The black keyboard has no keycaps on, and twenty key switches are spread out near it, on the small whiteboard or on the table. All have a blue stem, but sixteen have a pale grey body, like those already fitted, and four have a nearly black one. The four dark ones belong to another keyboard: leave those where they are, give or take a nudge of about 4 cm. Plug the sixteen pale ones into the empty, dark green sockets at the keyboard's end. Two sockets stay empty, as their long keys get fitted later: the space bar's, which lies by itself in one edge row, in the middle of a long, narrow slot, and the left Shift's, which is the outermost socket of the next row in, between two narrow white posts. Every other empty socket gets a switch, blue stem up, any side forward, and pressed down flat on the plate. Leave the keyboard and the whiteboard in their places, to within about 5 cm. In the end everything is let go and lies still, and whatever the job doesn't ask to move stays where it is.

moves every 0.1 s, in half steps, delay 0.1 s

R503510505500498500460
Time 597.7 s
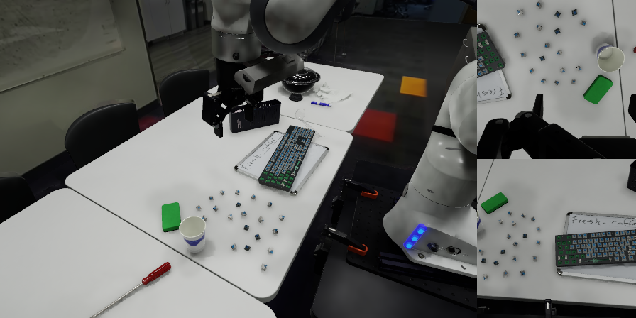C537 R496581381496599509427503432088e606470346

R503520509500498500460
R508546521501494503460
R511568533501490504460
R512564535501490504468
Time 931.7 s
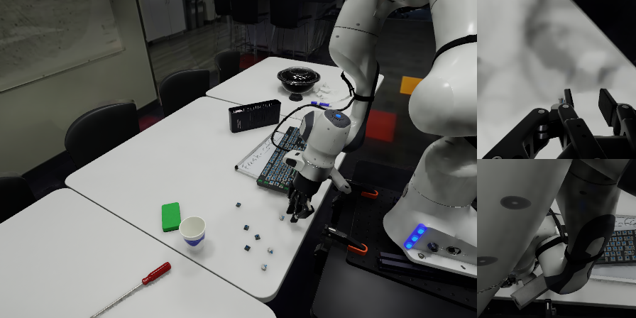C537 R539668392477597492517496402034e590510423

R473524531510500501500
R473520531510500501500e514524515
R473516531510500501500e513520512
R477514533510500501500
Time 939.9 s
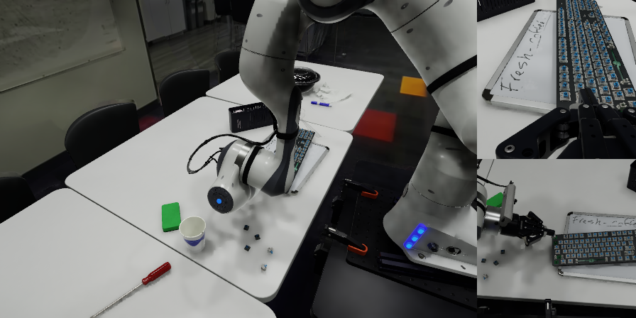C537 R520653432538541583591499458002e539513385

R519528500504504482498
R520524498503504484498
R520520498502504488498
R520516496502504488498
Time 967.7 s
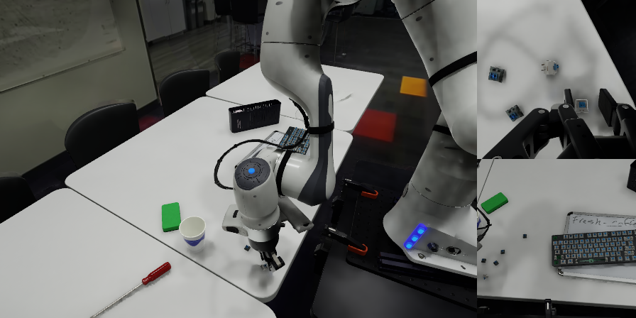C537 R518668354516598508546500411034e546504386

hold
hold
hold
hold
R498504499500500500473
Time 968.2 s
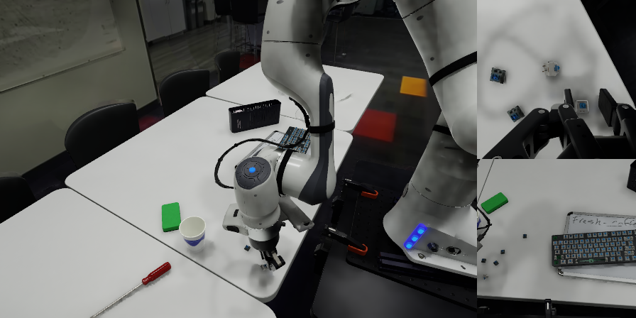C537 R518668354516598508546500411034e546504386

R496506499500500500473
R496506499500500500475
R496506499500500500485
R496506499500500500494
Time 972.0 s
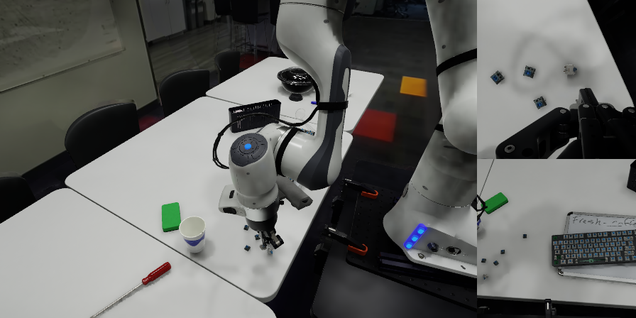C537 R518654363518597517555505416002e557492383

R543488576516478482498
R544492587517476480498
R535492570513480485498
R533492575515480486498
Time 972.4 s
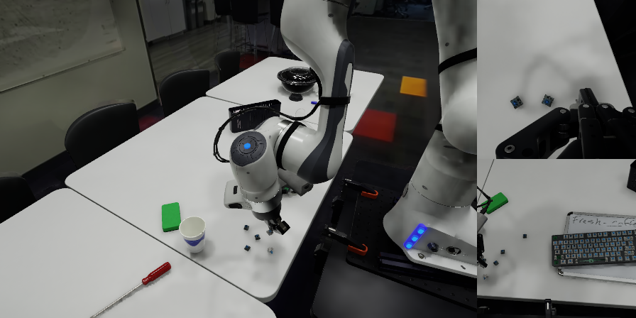C537 R523653373524594526563506422002e559490383

R533492582515478486498
R534492592518474483498
R527494574513480485498
R525494573513480485498
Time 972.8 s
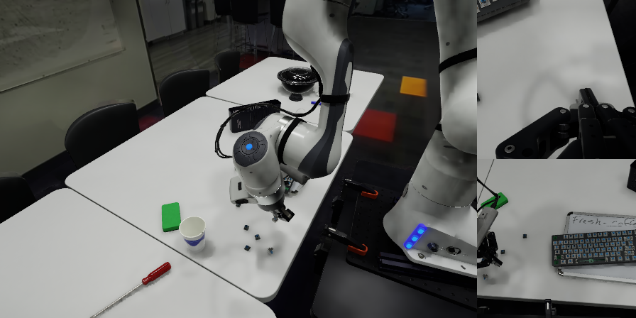C537 R527653385527590535570506429002e559490384

R525494579514478483498
R526494592516474482498
R519496573513480485498
R518496575512480483498
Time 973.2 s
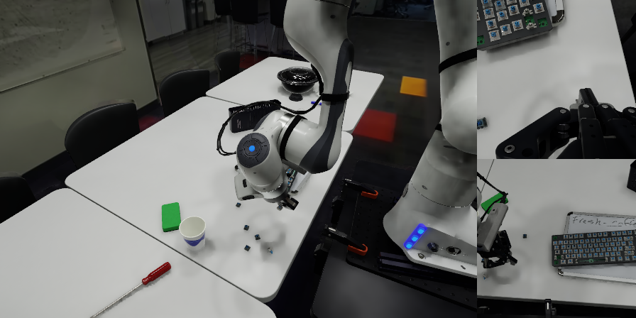C537 R531652396530585544577506436002e560490385

R519498579512480481498
R524500591513478479498
R518504571510482482498
R518512569510482480498
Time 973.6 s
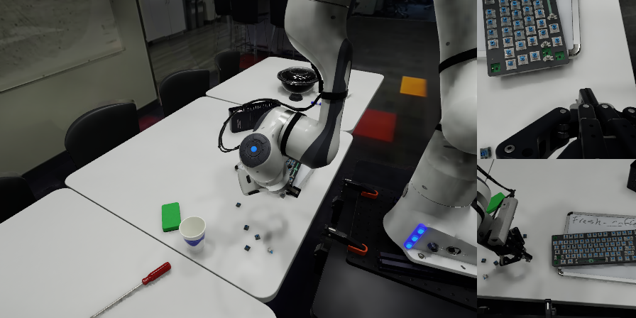C537 R535651408532579552582503444002e560491386

R518516564511482478498
R516520564511482478498
R514526557509484480498
R508528547507486483498
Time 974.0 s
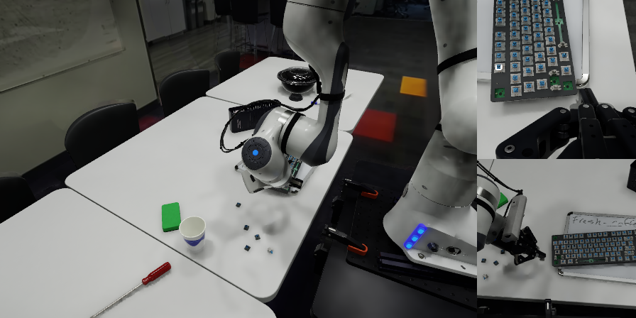C537 R538652417535573558586498450002e559493389

R505526537507488485498
R501524530506490487498
R498520520506490489498
R497520516505492491498
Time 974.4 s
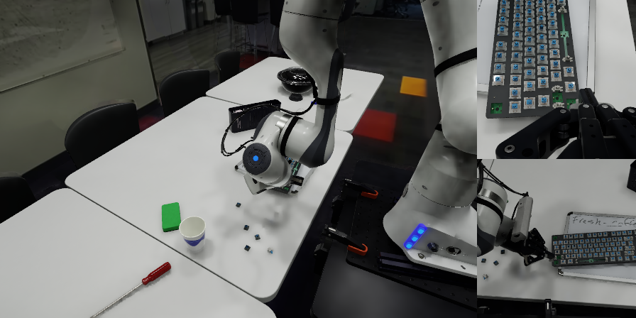C537 R540654422537570561588495453002e557496391

R498520514502492492498
R498522514502494492498
R498520514502494492498e475522499
R497520510502494494498e476522497
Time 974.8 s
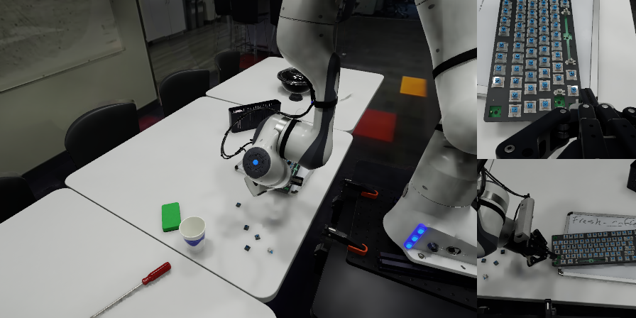C537 R540656424537569562588494454002e555498392

R494520505502494494498
R494518500501494496498
R494516500
R496512501
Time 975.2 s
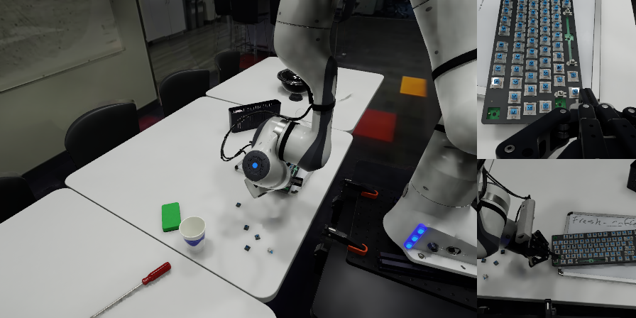C537 R540657425537568563589493455002e553499391

R495510503
R495510503
R496508501
R496506499
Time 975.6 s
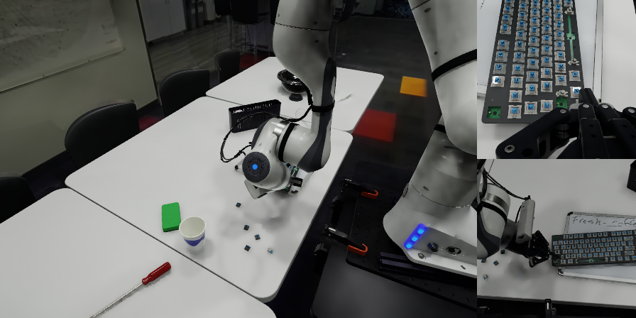C537 R540658425537568564589493456002e553500391

R498504499
hold
hold
R501498503
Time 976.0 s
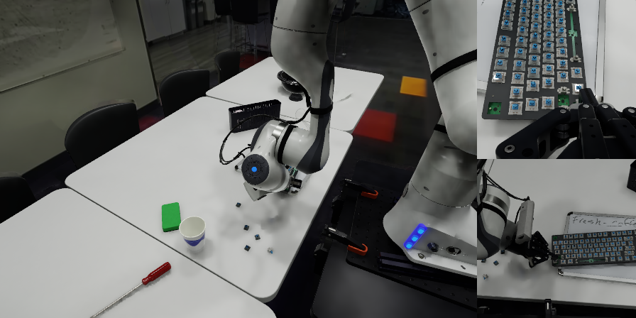C537 R540659425537568564590492456002e552501392

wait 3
R504500501
R505504504500498500498
R505506504
R504508501
R503510499
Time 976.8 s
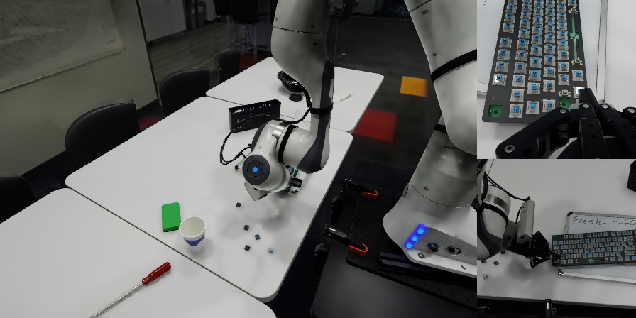C537 R540659426537567565590492457002e552501392

R501512496
R501512498
R501512498
R501512498
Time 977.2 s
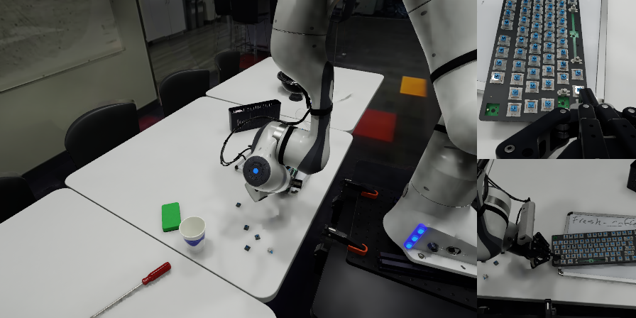C537 R540660425537567564590491458002e551502392

R501512498
R501510498
R501510498
R501508498
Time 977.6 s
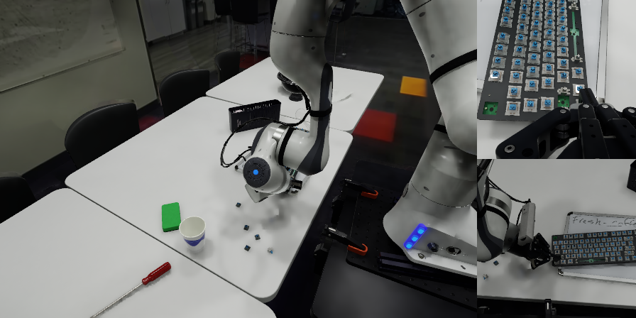C537 R540661425537567564590491458002e551503392

R499506497
R499504497
R499504497
R499504497
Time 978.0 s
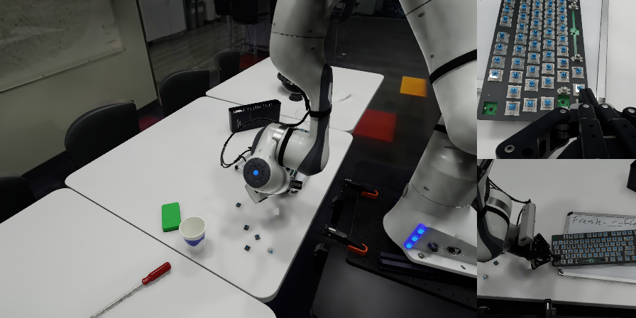C537 R540661425537567564590491458002e551503393

R499504497
R499504497
R499504497
R499504497
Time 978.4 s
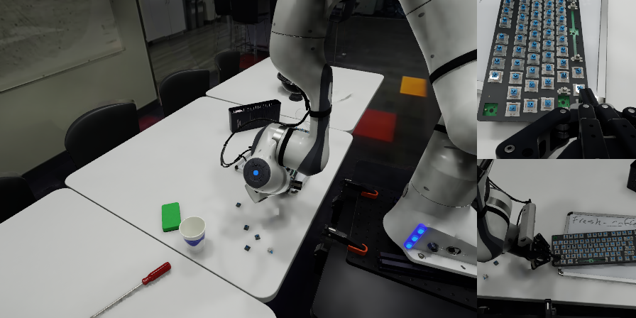C537 R540661425537567565590492457002e551503393

R499504497
R499504497
R499504497
R495502496
R490502493
R488502492
R487502489
R488502490
R490502491
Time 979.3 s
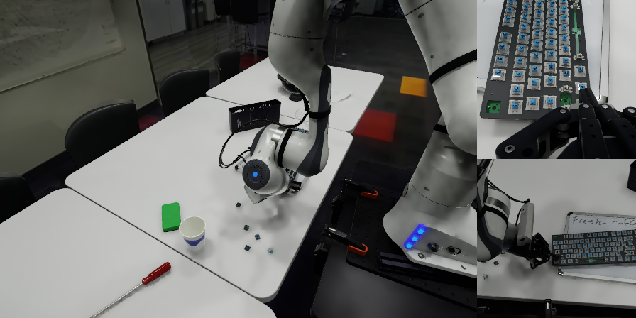C537 R539661425536567565590493458002e550504392

R492502491
R494500492
R498498493
R501498496
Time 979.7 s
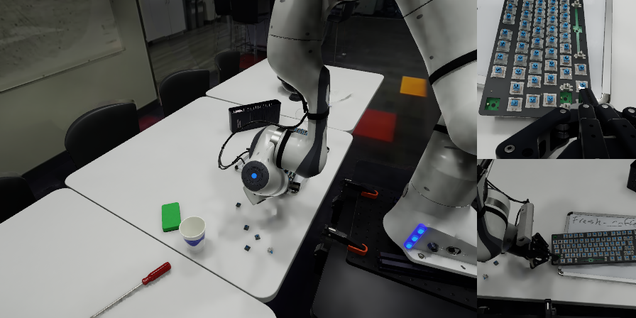C537 R538662425536567565590493458002e549504392

R503500497
R503502497
R503502497
R503502499
R503502499
R503502497
R503502497
R503502499
R503502497
R503502499
R503502499
R503502499
R503502499
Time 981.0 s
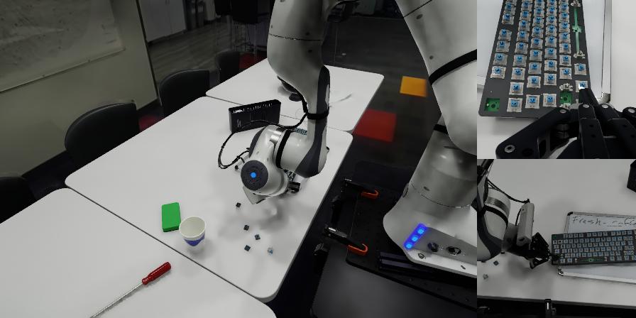C537 R538662425536567565590493457002e550504392

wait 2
R507502498497498501498
R509502499497498503498
R513502498496498507498
R518504497494498511498
R520504498493496515498
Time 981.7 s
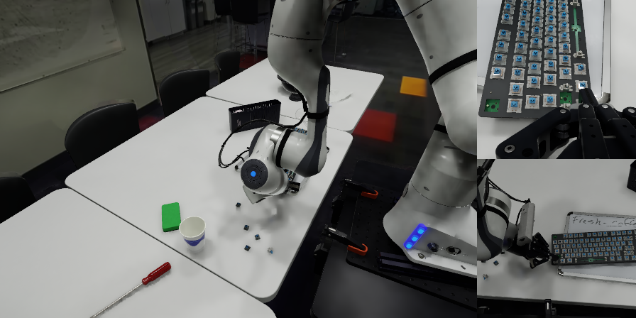C537 R539662425536568564590494456002e551504393

R520504498492496518498
R520504498492496518498
R520504498493496517498
R518504497493496515498
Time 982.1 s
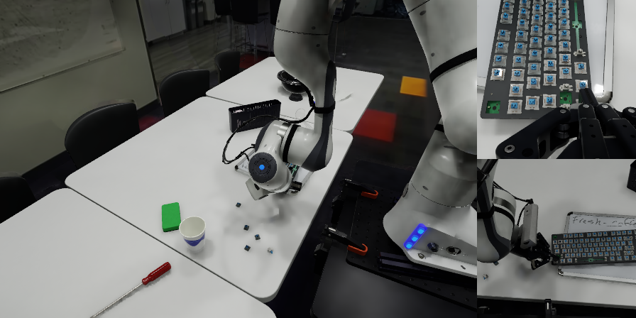C537 R539662425530573562590500457002e553502394

R515504498494496511498
R515504498496496507498
R515504498498496506498
R513502498
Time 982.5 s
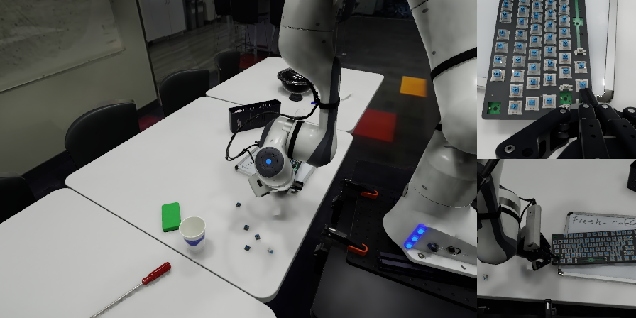C537 R539663425527575560590503457002e555501395

R513502498
R513502498
R513502498
R513502498
R513502498
R509498497499496502514
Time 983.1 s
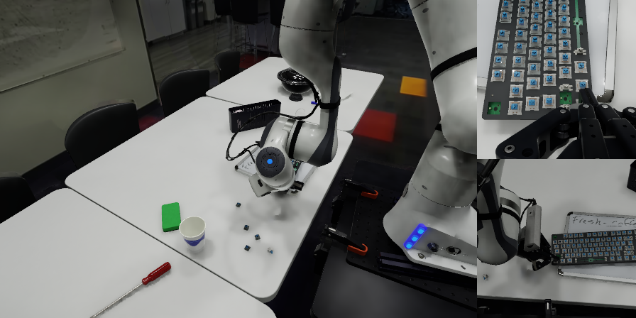C537 R539663425526575561590503457002e555501395

R503494497499496502509
R506476495499496502508
R507458498
R505438491498492499500
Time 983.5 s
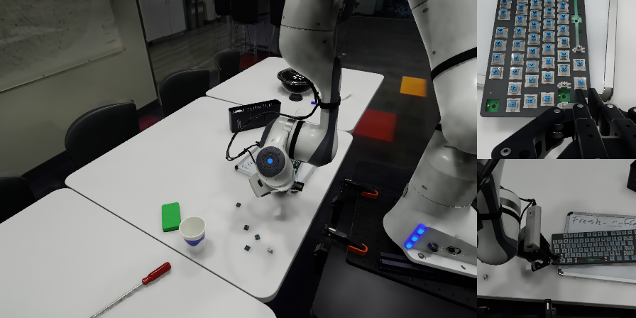C537 R539663424526576559590504457012e556500394

R503420484494486498500
R497424463489474494522
R493432443483462495522
R491448424482456492520
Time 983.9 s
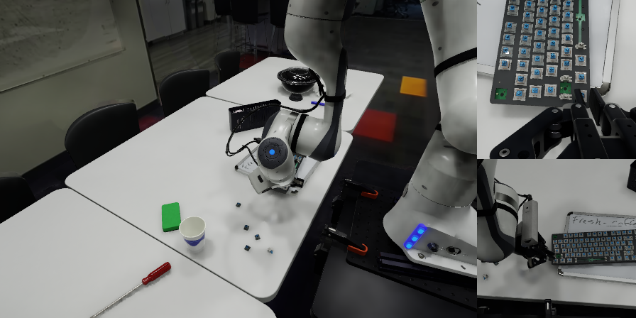C537 R536657420521580556593501464023e559495392

R489460415483454493511
R492466432489462494500
R488470431490460497500
R484472430490456497500
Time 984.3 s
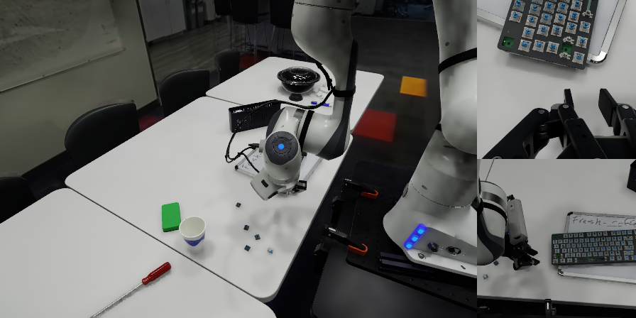C537 R533655407514585550598495480034e561491388

R487474441492460498500
R484474436494458498500
R480474429494454500500
R483476440496458501500
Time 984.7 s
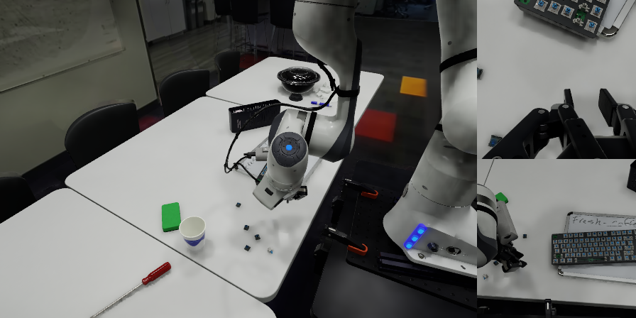C537 R530655396507589545600494498034e561489385

R482476436496456501500
R482476431496454501500
R485476443497460501500
R484486438499456504500
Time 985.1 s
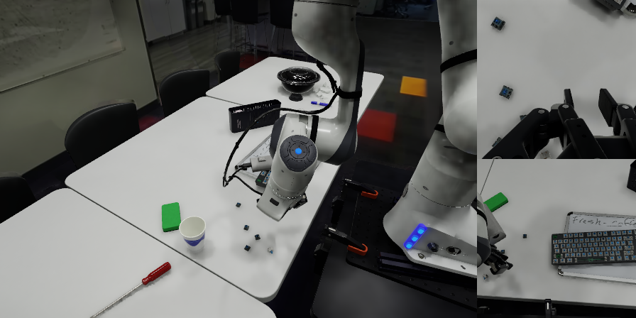C537 R526655385499592540599494515034e560489383

R481496433499454504500
R485500441499458504500
R484516436499458504500
R484530436497458503500
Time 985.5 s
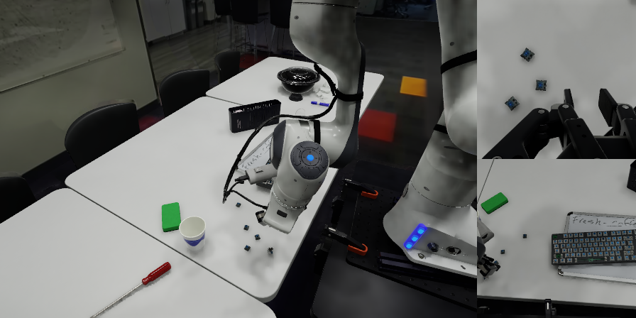C537 R523656375490593537594496534034e558490381

R488528452499466504500
R484536459498470506500
R481540467500474506500
R483534476502478507500
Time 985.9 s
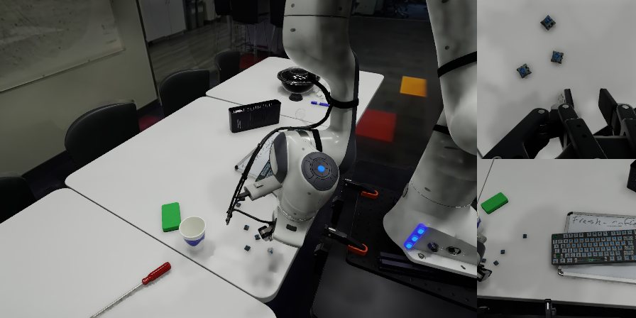C537 R522660368485594531588498547034e554494382

R483536482505482506500
R483532486506486506500
R484528491506488506500
R487524496506490506500
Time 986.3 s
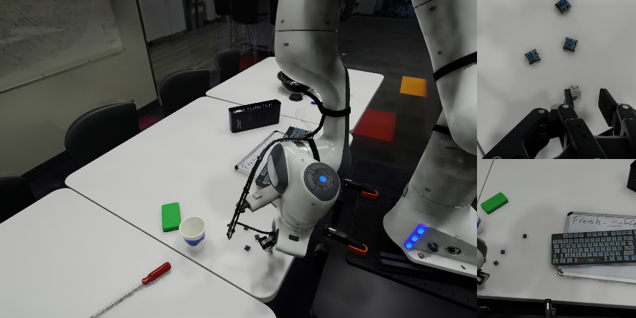C537 R521665365483594530585499552034e549498384

R489520501506492506500
R490520505506494506500
R490518505506494506500
R490518505506494506500
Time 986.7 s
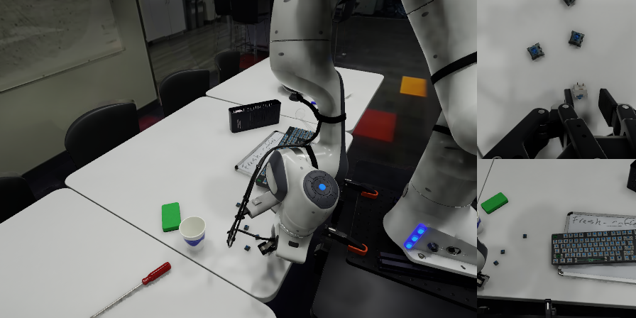C537 R521669364483594530585499553034e547502385

R491514508506494506500
R491510508506494506500
R493506508506494506500
R493502510506494506500
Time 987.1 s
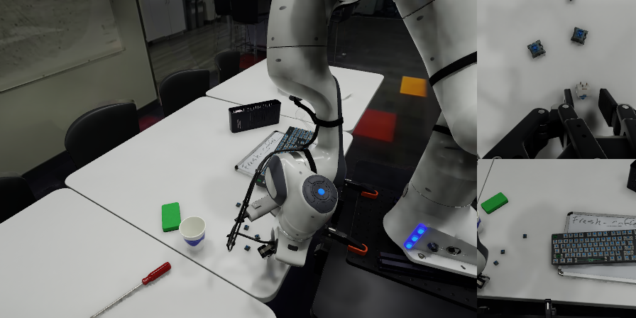C537 R521671363483594530585499553034e546504386

R493500510506494506500
R493498510506494506500
R492496512506494506500
R495498509505494504500
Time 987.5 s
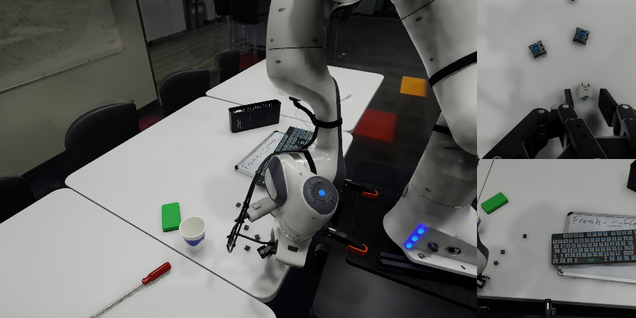C537 R520671364481593530584500554034e545504385

R498496506
R499496504
R499496504
R499494504
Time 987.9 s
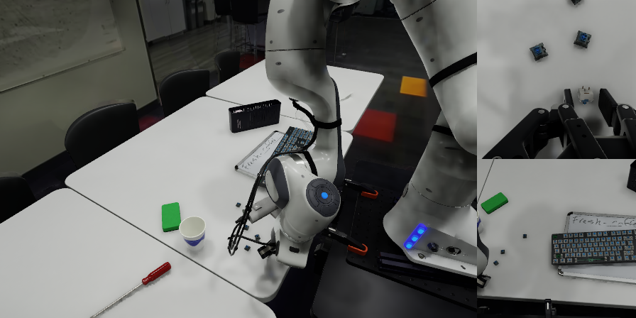C537 R520671364480593531583500555034e545504384

R499494504
R499494504
R499494502
R502496501
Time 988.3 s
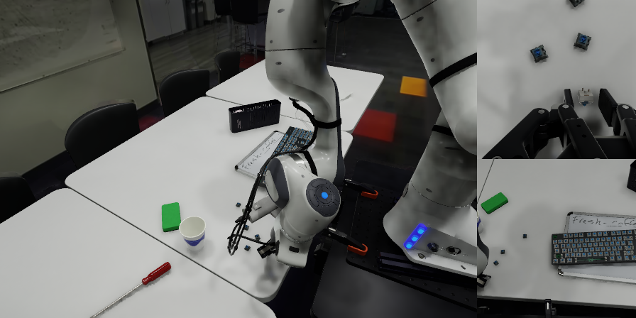C537 R519671365479593532583500555034e545504384

R504498499
R505498497
R505500497
R505500497
R505500497
R504500499
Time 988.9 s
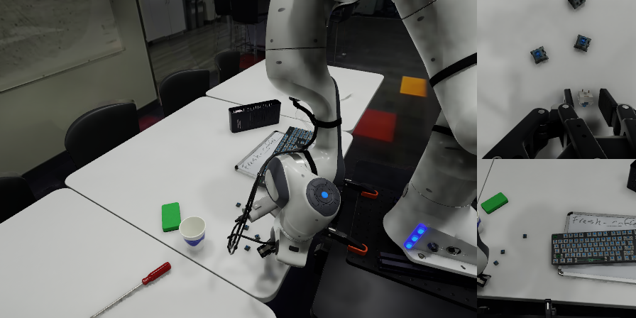C537 R520671365479593532583500555034e545504384

R503498499
hold
hold
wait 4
R500502500500502500484
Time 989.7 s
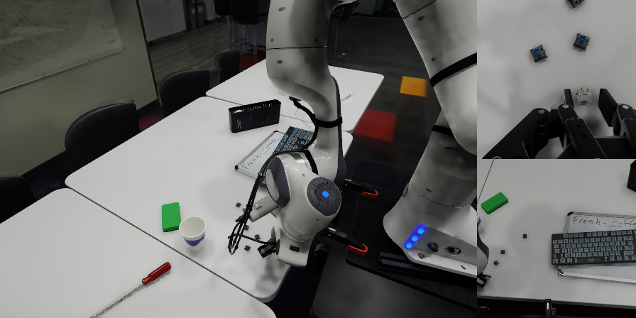C537 R520671365480593531583500555034e545504384

R500502500500502500484
R500502500500502500469
R500502500500502500478
R500502500500502500482
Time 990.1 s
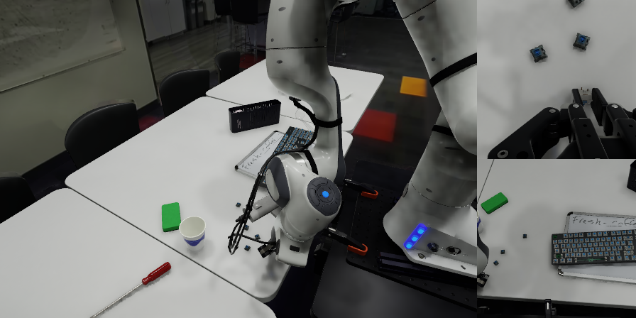C537 R520671365480593531583500555014e545504384

R500502500500500500486
R500490500500500500486
R500478500500500500486
R501474504496506501490
R503472509492512500490
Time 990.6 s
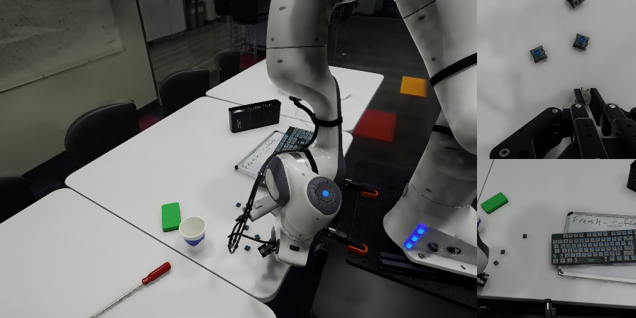C537 R520670365479593531584500555014e546503385

R505478518484524499490
R509484526478534497490
R509490532473540498490
R508496536471542497490
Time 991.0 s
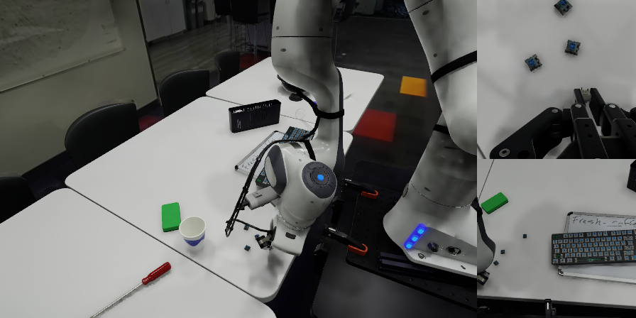C537 R521667367483596524590505543014e550500388

R504500535470542497490
R500502534470542497490
R499504531470544497490
R497506529470544497490
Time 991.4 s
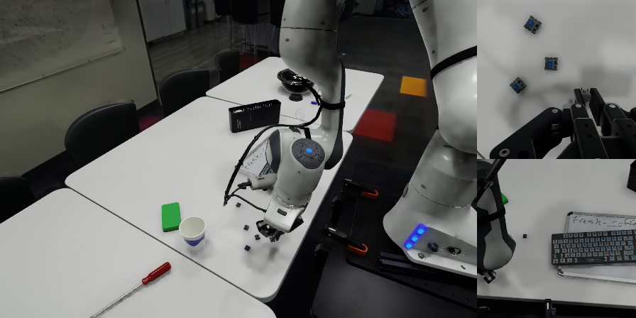C537 R523666373488599512597509522014e556500396

R497510529470544497490
R500514527470542497490
R500516527467542498490
R500518527467542498490
